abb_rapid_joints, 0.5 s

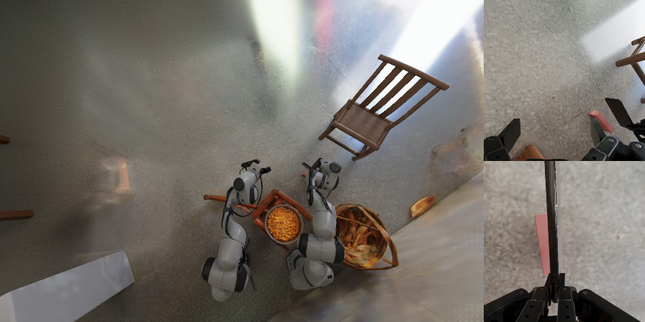R joints 13 29 -30 -101 13 127 -70, 645 -404 166, 2 -7 -100, 76 -65 6, 10. L joints 2 4 -17 -113 -27 143 -12, 654 33 358, 38 -40 -84, 15 -86 48, 88. Camera 445 82 1601, 21 8 -97, 2 -100 -8
T_ROB_R: MoveAbsJ [13.4,29.1,-29.7,-100.8,13.0,127.2,-70.3], vmax, fine, tool0;
T_ROB_R: g_MoveTo 10.1;
T_ROB_L: MoveAbsJ [2.0,4.3,-17.2,-113.2,-26.7,143.1,-11.7], vmax, fine, tool0;
T_ROB_L: g_MoveTo 87.8;

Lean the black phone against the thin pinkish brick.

T_ROB_R: MoveAbsJ [14.7,32.9,-31.8,-113.4,6.9,151.9,-71.3], vmax, fine, tool0;
T_ROB_R: g_MoveTo 0.3;
T_ROB_L: MoveAbsJ [1.9,4.3,-17.0,-113.2,-26.7,143.1,-11.7], vmax, fine, tool0;
T_ROB_L: g_MoveTo 88.4;
